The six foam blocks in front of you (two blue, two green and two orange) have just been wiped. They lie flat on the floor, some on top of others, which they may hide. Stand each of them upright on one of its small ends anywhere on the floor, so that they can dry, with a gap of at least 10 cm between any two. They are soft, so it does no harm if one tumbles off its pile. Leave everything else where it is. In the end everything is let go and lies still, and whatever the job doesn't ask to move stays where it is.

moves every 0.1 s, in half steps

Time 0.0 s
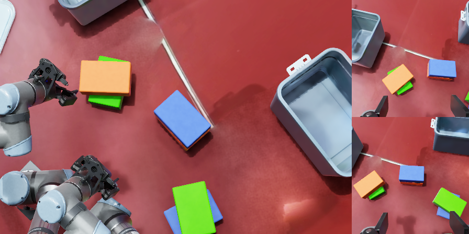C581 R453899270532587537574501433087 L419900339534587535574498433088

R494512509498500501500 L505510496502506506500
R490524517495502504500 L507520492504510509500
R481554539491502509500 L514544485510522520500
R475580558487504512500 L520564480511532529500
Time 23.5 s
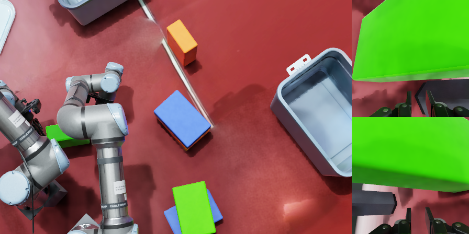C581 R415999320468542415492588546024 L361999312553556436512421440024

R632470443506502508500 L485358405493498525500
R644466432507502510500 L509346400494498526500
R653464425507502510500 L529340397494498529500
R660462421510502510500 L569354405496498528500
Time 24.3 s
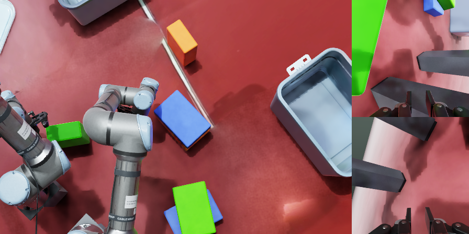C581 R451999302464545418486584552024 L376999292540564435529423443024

R647464420510502507500 L691484443501504512500
R644464422512502506500 L695502442501504509500
R641466425512502506500 L695514442500504507500
R638466424514502505500 L696522439501502504500
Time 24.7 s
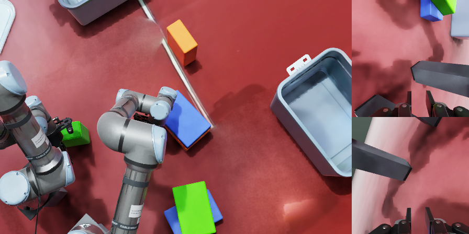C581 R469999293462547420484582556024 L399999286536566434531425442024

R638468424514502505500 L696528436501502502500
R638468424514502505500 L695532432504500499500
R638470424514502505500 L695534428
R638470424514502505500 L693534421506496495500
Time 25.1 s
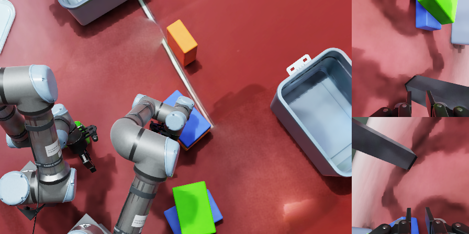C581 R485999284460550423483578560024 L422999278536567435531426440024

R639472423514502505500 L691532415508496494500
R641474422514504502500 L690532414510494490500
R646474421514504502500 L687530411511492487500
R647476420514504502500 L685528405510490483500
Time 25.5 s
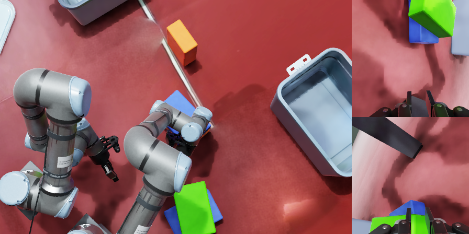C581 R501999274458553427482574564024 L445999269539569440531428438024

R650476420516502501500 L683526401510490480500
R649478419517502503500 L678524398508490477500
R648480417516502501500 L672522397508490474500
R646484418516502501500 L667518396506490471500
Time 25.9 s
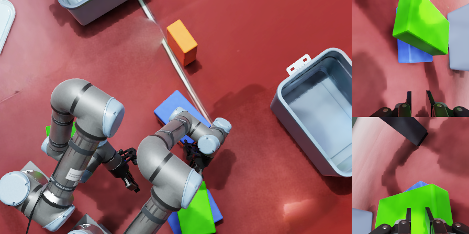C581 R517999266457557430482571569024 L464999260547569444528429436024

R645486417517502500500 L662518397505490469500
R643488418517502500500 L655516397505490466500
R642488416517502500500 L649516396504488465500
R625490427514502499500 L629514406502490466500
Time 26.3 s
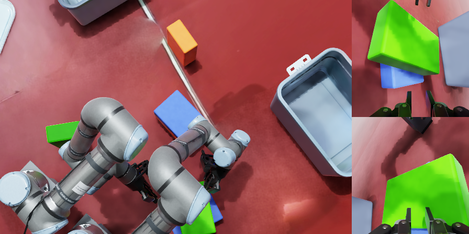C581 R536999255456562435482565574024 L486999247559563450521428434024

R608492434512502499500 L609512416502490469500
R575496453507500500500 L574508439501494477500
R549498469 L547504459499496486500
R527498483 L524504478499498491500
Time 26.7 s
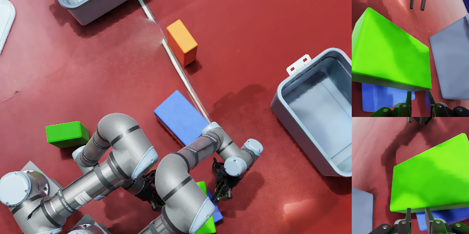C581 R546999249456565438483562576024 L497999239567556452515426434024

R513498491 L511502487
R506498495 L504502495
R505500496 L502502496
hold
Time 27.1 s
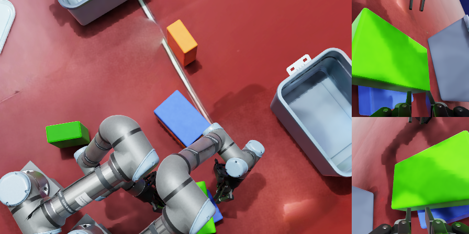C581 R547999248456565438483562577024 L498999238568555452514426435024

hold
hold
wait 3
R499520498 L502520496
R501540494 L505540494
